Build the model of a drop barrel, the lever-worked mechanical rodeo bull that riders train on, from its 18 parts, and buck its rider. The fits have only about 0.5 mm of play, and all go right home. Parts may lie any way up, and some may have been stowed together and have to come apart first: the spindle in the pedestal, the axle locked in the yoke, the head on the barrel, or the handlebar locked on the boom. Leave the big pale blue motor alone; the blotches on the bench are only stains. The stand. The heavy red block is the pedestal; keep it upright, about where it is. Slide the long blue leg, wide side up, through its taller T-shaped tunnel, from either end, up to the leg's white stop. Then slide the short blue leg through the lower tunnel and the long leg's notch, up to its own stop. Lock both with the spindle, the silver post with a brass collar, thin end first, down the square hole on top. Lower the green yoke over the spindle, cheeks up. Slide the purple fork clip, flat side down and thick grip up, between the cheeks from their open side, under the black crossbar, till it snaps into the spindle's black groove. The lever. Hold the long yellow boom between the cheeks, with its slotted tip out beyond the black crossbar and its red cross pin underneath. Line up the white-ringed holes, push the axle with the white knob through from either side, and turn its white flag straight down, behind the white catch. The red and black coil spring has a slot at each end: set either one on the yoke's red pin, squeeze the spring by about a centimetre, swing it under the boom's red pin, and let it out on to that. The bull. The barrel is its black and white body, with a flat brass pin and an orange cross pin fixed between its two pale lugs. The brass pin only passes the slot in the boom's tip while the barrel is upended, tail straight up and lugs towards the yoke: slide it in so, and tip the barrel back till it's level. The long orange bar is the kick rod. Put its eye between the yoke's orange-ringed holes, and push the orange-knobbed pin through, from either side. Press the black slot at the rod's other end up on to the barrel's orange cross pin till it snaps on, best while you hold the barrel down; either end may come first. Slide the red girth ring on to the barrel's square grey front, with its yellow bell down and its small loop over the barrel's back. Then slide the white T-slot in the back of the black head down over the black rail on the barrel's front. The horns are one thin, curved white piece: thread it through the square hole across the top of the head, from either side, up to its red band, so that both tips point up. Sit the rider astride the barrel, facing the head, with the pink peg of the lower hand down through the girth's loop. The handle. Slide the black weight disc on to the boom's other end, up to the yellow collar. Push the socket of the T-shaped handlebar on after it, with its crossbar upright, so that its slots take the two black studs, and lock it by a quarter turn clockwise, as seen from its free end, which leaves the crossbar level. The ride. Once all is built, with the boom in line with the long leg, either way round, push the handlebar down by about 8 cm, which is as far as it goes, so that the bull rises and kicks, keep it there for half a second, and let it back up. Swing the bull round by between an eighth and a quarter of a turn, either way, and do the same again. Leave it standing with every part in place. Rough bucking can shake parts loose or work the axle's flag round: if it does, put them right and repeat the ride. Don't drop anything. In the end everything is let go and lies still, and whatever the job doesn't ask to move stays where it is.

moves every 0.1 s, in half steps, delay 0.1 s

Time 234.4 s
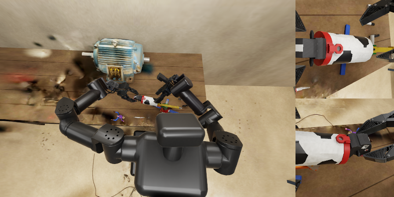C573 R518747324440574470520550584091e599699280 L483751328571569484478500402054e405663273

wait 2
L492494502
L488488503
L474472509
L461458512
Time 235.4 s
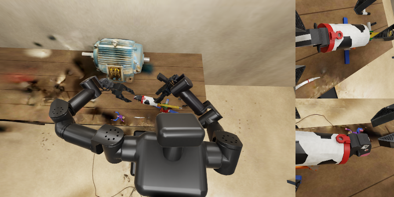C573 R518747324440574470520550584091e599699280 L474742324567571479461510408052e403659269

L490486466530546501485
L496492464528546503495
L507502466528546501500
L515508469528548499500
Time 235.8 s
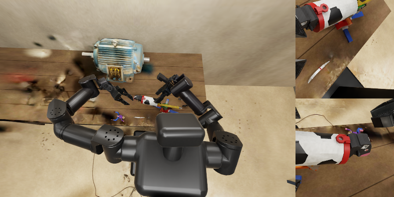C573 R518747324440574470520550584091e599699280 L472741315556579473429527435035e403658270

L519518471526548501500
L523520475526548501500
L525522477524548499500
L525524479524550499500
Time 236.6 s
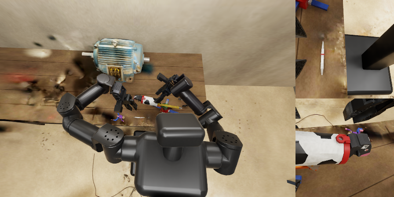C573 R518747324440574470520550584091e599699280 L478753304533590471407536505036e409664278

L525528479520550499500
L525528481520552497500
L525528481520552497500
L525528481518552499500e523512525
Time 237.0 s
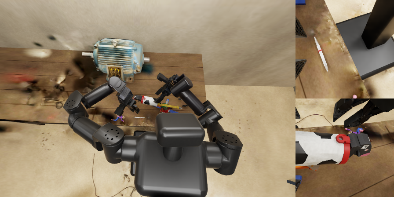C573 R518747324440574470520550584091e599699280 L481761300521595476419531549035e414669283

L525528481518552499500e523508525
L521526485520552499500
L523526485518552499500
L523528481516552499500
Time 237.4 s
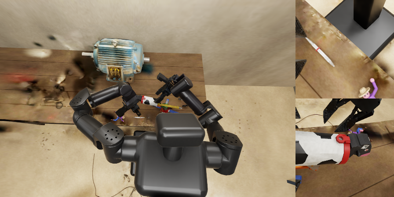C573 R518747324440574470520550584091e599699280 L484767298513597482440522576035e418671286

L527528481516554499500e521500523
L525528479516554499500e521490529
L521524489518552499500
L520522491518550499500
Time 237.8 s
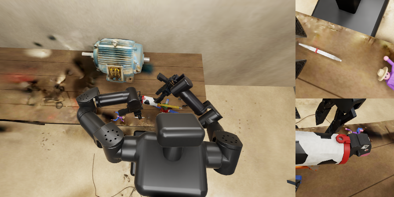C573 R518747324440574470520550584091e599699280 L488773296508599491473511596035e423673291

L521518487514540501500
L519514487510532500500e527484531
L512510495506522500500e521478531
L504502506506514500500
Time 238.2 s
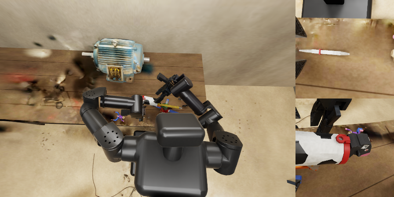C573 R518747324440574470520550584091e599699280 L492778293507600498499502600035e427673295

L504498506504506500500
hold
hold
hold
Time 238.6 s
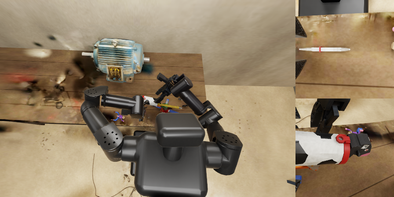C573 R518747324440574470520550584091e598699280 L492778294506600500504500600035e429672297

hold
R482518493498500494500 L504524500500500504500
R467536485497498486500 L508548502502498508500
R463538480498496490500 L510556496500500506500
R471534485 L508554492498500504500e537518514
R482526489 L502546494e529508513
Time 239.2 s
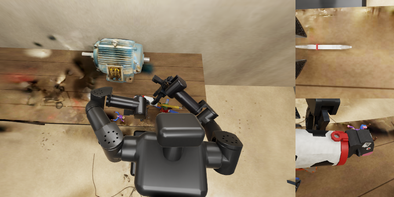C573 R512753322445578469522550584091e593700281 L494786295503600500503500600035e434676298

R486518489 L498538500
R494510496 L498528502
R498504498e508496504 L496520496
R500502500500500500460e510494506 L498512496500500502465
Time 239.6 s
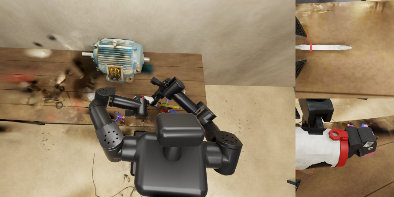C573 R510756320445577468522550584091e591701279 L494793295502600501503499600035e438678299

R506500504500500500460 L498506498500500502465
R502500500500500500460 L500502498500500500475
R502500500500500500460 L500500500500500500494
R502500502502500500460 L500500500500500500494
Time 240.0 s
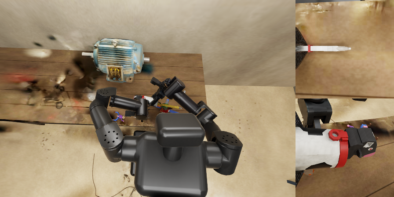C573 R510756320445577468522550584064e592700280 L494794294501600501503499600008e438678299

R502500502502500500460 L500500500500500500494
R502500502500500500460
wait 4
L500492500
L500486500
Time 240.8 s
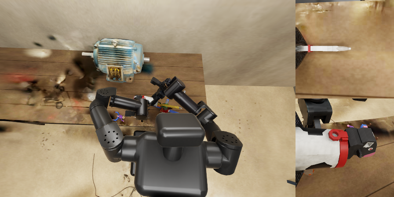C573 R510756320445577468522550584064e592700280 L494794294501600500503500600008e438678299

L496468504500496498493
L492452508502494498493
L459432526510478492493
L430418539519462485493e382428447
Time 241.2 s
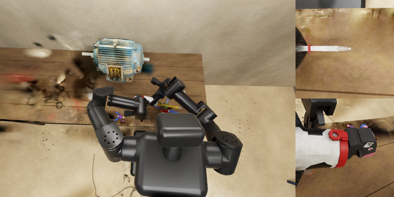C573 R510756320445577468522550584064e592700280 L492786295503600502499498600008e433674297

L410412554521454485493e373414424
L411408562521454487493
L419406571521454485493
L423406571521456485493
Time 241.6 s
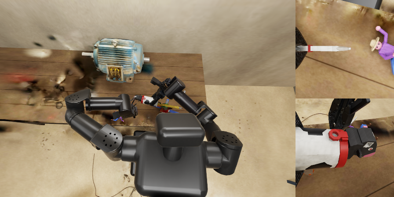C573 R510756320445577468522550584064e592700280 L477769304511598517468487594008e411660283

L434408581523458483493
L446412592525460481493
L466420601525462479493
L485426603525466479493
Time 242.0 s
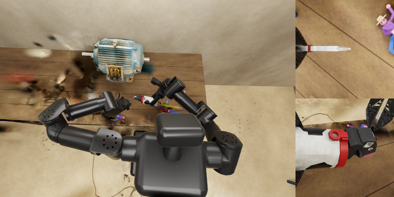C573 R510756320445577468522550584064e592700280 L466751321517592536441480578008e399650265

L511436609527466475493
L531446611529466469493
L544460598527466467493
L552468582525466469493
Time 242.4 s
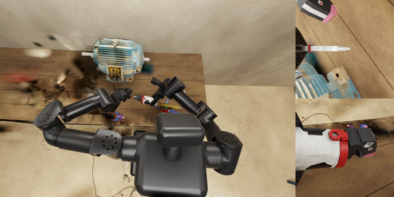C573 R510756320445577468522550584064e592700280 L470738344522577559419480556008e399649262

L564480555521468467493
L574484539518468465493
L570494507511470466493
L569496485509474468493
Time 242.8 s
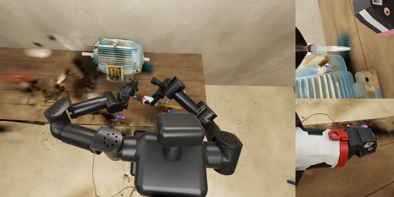C573 R510756320445577468522550584064e592700280 L483730357521559578405495530008e402654269

L538508466503488482493
L512516456
L493510472
L493506482
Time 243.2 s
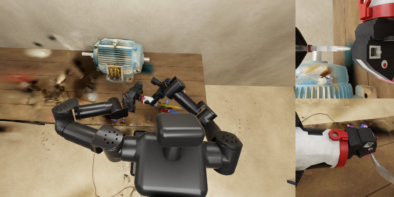C573 R510756320445577468522550584064e592700280 L489730352521555581403505523008e403658271

L496502492
L496502496
hold
hold
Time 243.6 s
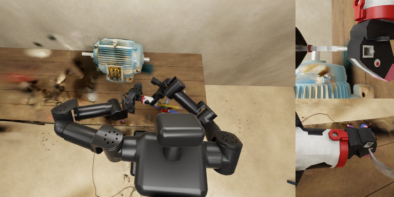C573 R510756320445577468522550584064e592700280 L489731351521555581403505522008e403658270

L496498494504500500493
L492496490506500500493
L493502488
L494504490
L497502488
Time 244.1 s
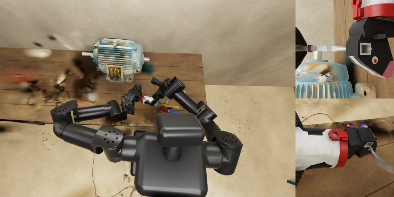C573 R510756320445577468522550584064e592700280 L488730350521553582403504523008e402658268

L497504486
L497504486
L497504486
L496502490
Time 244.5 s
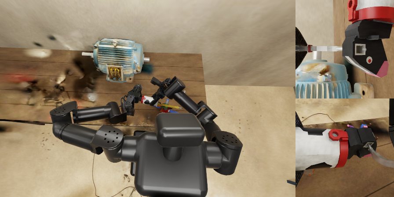C573 R510756320445577468522550584064e592700280 L488730347521553582403504523008e402658267

L496502496
hold
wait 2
L498506494492500502493
L499510488486502501493
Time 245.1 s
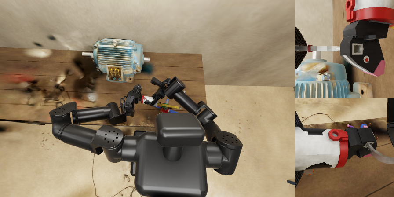C573 R510756320445577468522550584064e592700280 L487731346521554581403504522008e401657266

L500510494478504505493
L498514498470502507493
L502510504470502507493
L502510504470502509493
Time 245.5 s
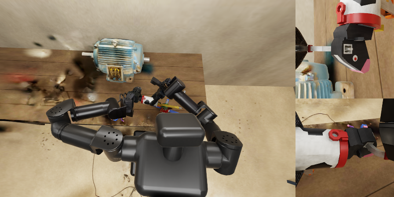C573 R510756320445577468522550584064e592700280 L487735343520570569403505523008e402655269

L502510502470502509494
L502510502470504507493
L502512500470504507493
L502510500470502509493
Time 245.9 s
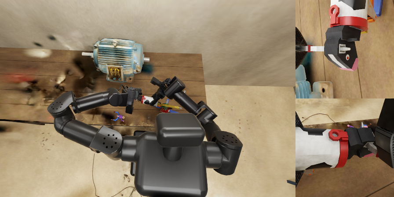C573 R510756320445577468522550584064e592700280 L486739342516587547403506523008e406653278

L502510498470502509493
L500512496470502509493
L500512494470502507493
L500510494470502507494
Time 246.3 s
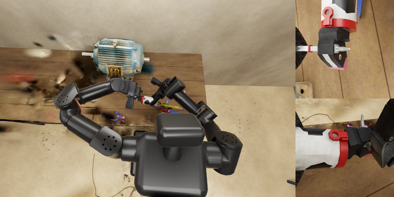C573 R510756320445577468522550584064e592700280 L486742340511596525403506522008e411653287

L500506496482502505494
hold
hold
hold
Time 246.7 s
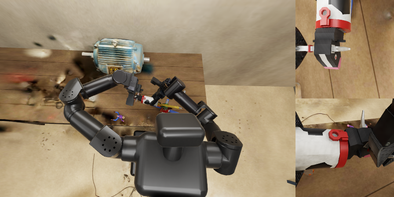C573 R510756321445577468522550584064e592700280 L486743339510598517403506523008e415652292

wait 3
L500504496492502506494
L498508490482502509494
L500508492480502509493
L498508490478502507494
L500506494486502503494
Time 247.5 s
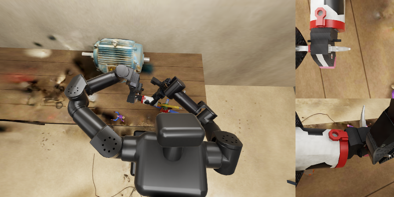C573 R510756320445577468522550584064e592700280 L486744337504600504403503523008e420652296

hold
hold
hold
hold
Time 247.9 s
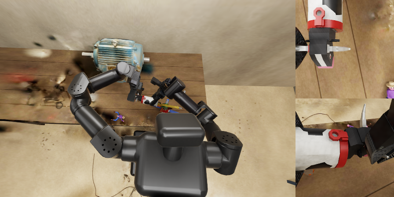C573 R510756320445577468522550584064e592700280 L486745337503600500403503523008e422652299

R500500500500500500527 L500500498500500500527
R500500500500500500527 L500500498500500500527
R498498498500500500525 L500500500500500500523
R496498498500500500512 L498500502500500500509
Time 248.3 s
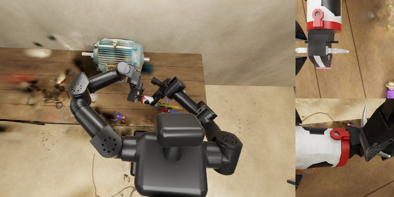C573 R510757321445577469522550584083e592700280 L486745336503600500403503524029e422652299

R496498498
R496496496
R494496496
R496498496
